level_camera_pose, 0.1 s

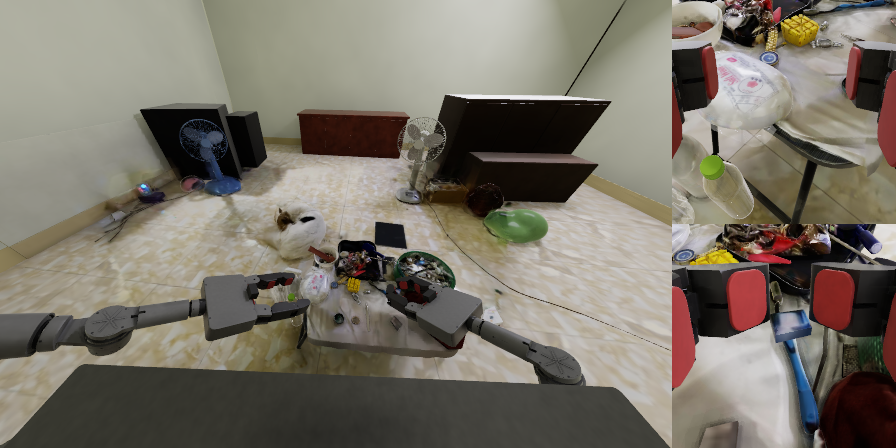R 238 679 450, -50 48 72, 83 1 56, 3. L -140 627 392, 72 50 47, 52 5 -85, 106. Base. Camera 775, 0 62 79, 100 -1 0
R559670362450548572583501556003 L465657348572550547552505415106 B500500500

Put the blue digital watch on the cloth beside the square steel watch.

R554673356451549572583501556000
